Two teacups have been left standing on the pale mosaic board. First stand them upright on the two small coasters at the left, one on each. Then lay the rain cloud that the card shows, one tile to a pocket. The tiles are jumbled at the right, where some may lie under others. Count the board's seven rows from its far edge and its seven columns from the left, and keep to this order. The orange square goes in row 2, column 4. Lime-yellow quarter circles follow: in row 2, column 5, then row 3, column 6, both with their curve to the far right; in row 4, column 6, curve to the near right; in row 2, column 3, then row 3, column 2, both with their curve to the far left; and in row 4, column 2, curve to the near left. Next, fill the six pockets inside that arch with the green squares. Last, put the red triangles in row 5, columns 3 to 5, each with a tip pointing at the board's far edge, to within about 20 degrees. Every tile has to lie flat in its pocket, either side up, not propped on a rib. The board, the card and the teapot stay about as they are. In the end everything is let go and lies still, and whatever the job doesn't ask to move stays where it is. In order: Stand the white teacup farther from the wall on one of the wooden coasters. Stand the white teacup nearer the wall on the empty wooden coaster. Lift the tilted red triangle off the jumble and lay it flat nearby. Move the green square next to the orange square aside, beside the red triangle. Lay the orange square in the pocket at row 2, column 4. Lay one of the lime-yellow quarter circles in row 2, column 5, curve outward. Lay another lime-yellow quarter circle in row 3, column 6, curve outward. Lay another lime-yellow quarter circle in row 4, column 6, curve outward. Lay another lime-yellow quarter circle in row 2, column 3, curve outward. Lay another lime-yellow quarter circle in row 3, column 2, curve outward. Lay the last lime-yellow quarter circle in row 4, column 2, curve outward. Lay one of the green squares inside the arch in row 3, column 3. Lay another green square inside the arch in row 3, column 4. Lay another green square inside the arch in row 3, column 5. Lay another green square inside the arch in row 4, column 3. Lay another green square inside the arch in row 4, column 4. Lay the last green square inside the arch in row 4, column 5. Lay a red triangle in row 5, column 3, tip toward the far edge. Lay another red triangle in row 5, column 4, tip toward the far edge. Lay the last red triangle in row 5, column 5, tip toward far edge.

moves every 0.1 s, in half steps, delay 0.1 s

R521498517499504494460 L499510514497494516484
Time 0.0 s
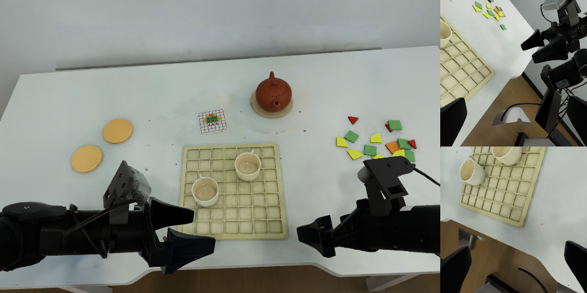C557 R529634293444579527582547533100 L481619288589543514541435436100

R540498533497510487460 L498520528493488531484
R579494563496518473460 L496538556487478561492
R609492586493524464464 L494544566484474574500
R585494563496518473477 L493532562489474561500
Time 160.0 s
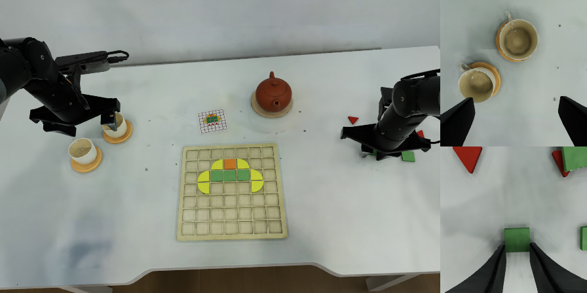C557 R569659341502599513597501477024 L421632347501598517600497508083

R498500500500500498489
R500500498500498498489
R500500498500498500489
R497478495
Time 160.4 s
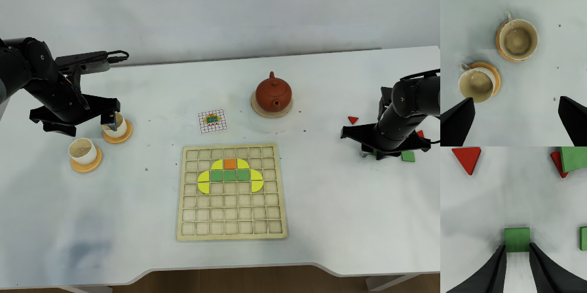C557 R569659341503599513597501476024 L421632347501598517600497508083

R493456492498498502490
R453442480495496505490
R416434470491494506490
R375452464488490510490
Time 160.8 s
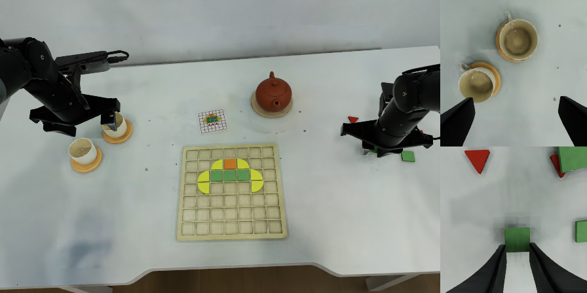C557 R566654340502599512598500478024 L421632347501598517600497508083

R355470459486492509490
R348482456485492511490
R346486455486492509490
R348490454484492509490
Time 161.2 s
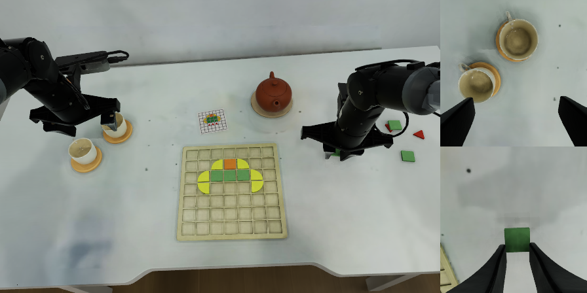C557 R543650335497600507599504486024 L421632347501598517600497508083

R349492452482492508490
R349492452482492508490
R349492452482492508490
R351490452482492507490
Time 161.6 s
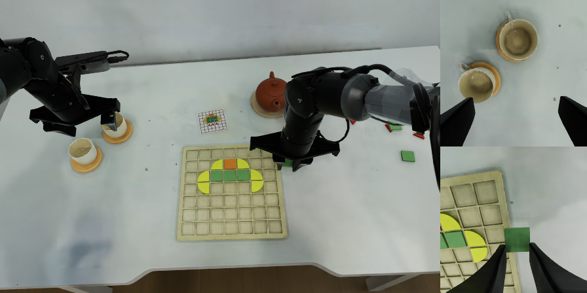C557 R517649329493600499599507493024 L421632347501598517600497508083

R353490451480492506490
R367492454482492507490
R380492457483492505490
R412506463485494503490
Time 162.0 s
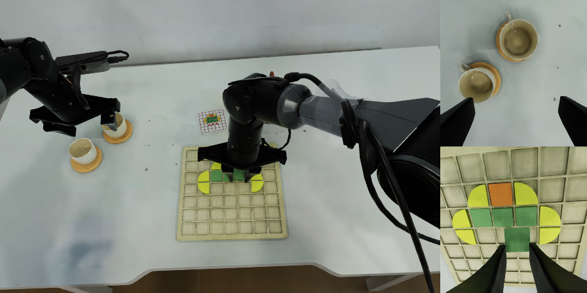C557 R492650324490599492599510498024 L421632347501598517600497508083

R437518470487496501490
R466522479491498502490
R482518486494500501490
R491506492
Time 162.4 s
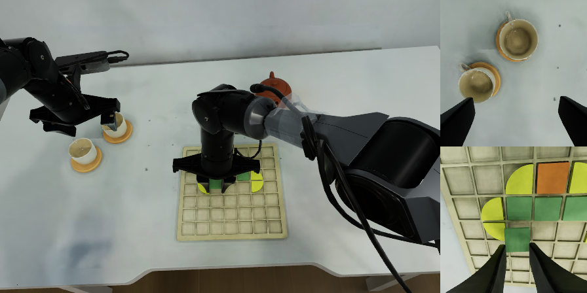C557 R483654320490599487599510501024 L421632347501598517600497508083

R493498494
R493492496
R493490496
R493490496
R495490497
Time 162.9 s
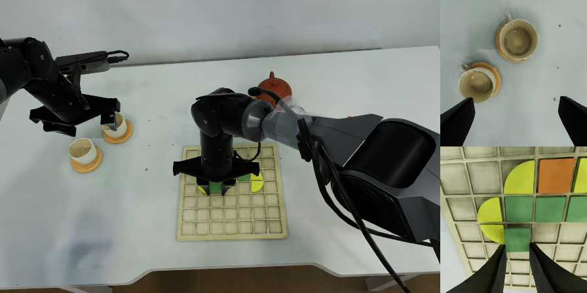C557 R483655319490599486600510501024 L421632347501598517600497508083

R495490497
R496492497
R498494498
R500496498
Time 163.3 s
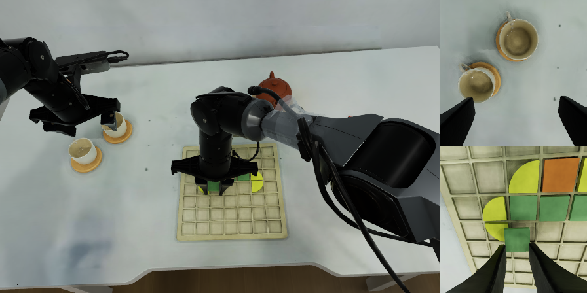C557 R482655319489598486599511500024 L421632347501598517600497508083

R502496498
R502496498
hold
hold
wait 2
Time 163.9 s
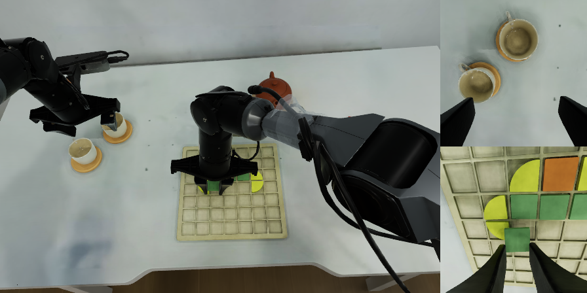C557 R482654319489598486599511500024 L421632347501598517600497508083

hold
R507514497498500498490
R511526496495498493490
R509524496497498493490
R507520497
R504514501
R502510500
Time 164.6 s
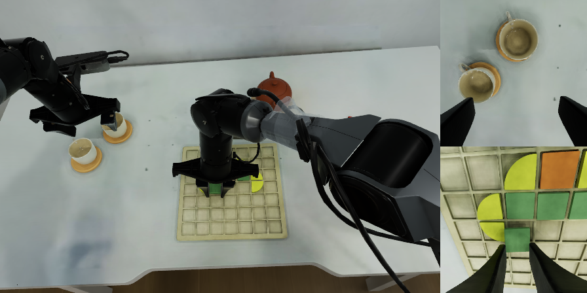C557 R482656318490598484600510500024 L421632347501598517600497508083

R502510500
R504512501
R506508511505500497490
R510504520509500496490
R508502520509500496490
R507502518507500497490
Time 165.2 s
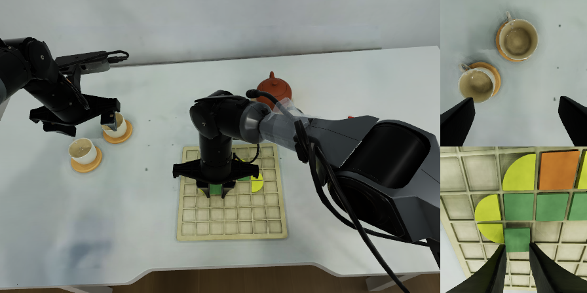C557 R483657319492599485600508501024 L421632347501598517600497508083

R503500513
R502500511
R500500510
R500500510
R500500510
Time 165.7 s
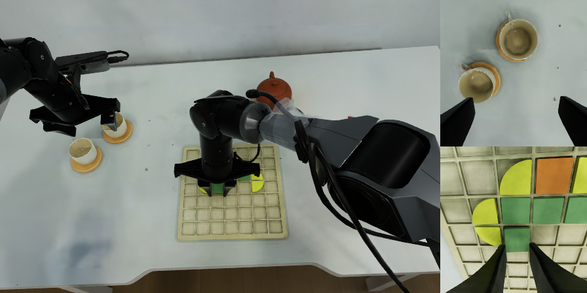C557 R484657319493599486600507501024 L421632347501598517600497508083

R501500506
R501500504
hold
hold
R498500502502500500514
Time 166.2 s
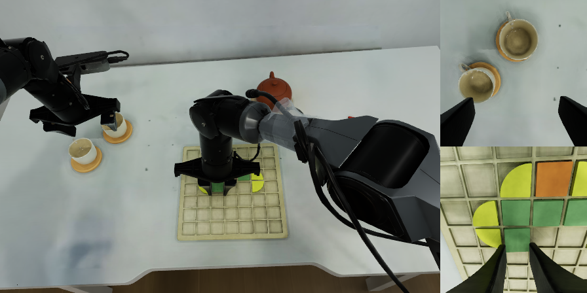C557 R484657320494599487600507501024 L421632347501598517600497508083

R498500502502500500511
R500500500500500500507
hold
hold
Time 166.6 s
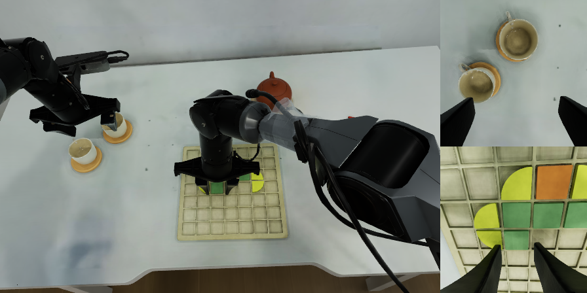C557 R483657321493599488600507501034 L421632347501598517600497508083

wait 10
R504476503
R509454504
R555448511500524500500
R598452521500548502500
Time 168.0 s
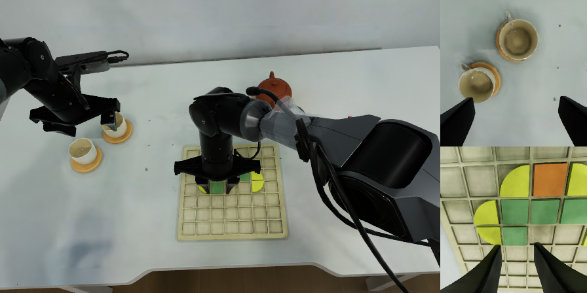C557 R485654320494599487600506501034 L421632347501598517600497508083

R637472527500568500500
R650488534500576500500
R655496532502576500500
R653496532502576502500
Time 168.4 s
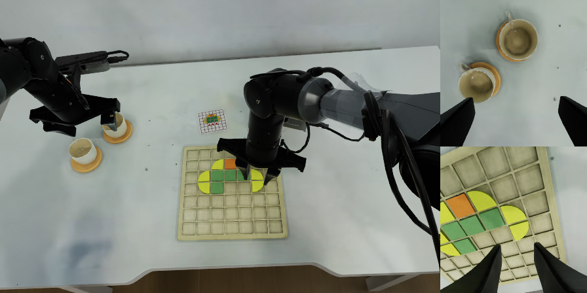C557 R508649324492599489594504466034 L421632347501598517600497508083

R653496532502576502500
R653496532502576502500
R655496530502576502500
R655496528500574500500
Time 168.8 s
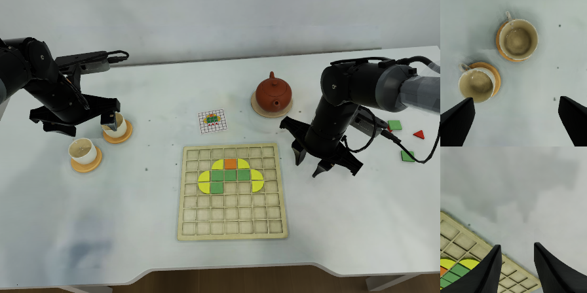C557 R534649329488599493571503430034 L421632347501598517600497508083

R655496528500574500500
R655498528500574502500
R656498527500574502500
R656498525500574502500
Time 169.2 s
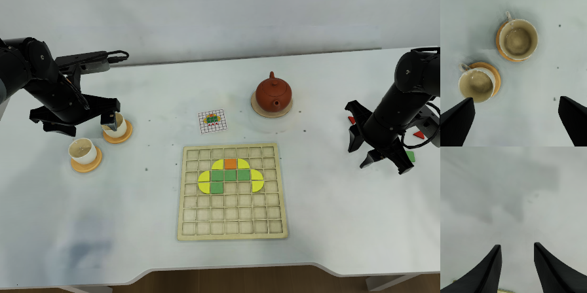C557 R561648333487599497535502406034 L421632347501598517600497508083

R642500524500568502500
R630502525500562502500
R596518520500548502500
R569530514500538502500
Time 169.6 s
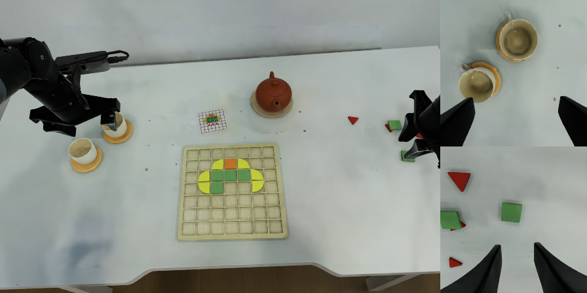C557 R585648338487599503498503400034 L421632347501598517600497508083

R535532507500522502500
R517528508500510500500
R507516508
R503508507
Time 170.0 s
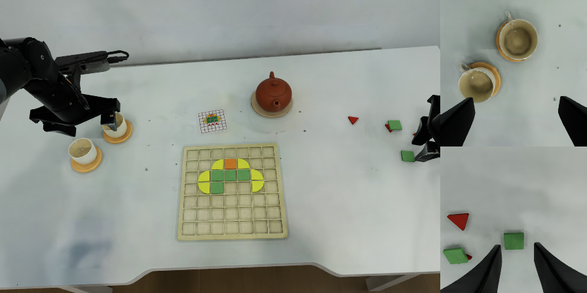C557 R591653338486599503486501401034 L421632347501598517600497508083

R503504507
R503502507
R503502507
R503502507
R501502504
hold
